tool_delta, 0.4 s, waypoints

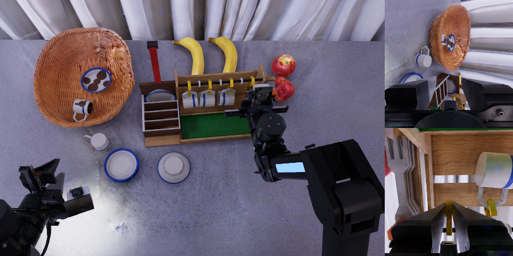R 175 694 420, -9 18 98, -100 -1 -9, 8. L -287 603 162, 3 48 88, 0 -88 48, 43. Camera 804, 1 92 40, 100 -1 0

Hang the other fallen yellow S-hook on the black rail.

R499500500499500500513 L499498505502500492500
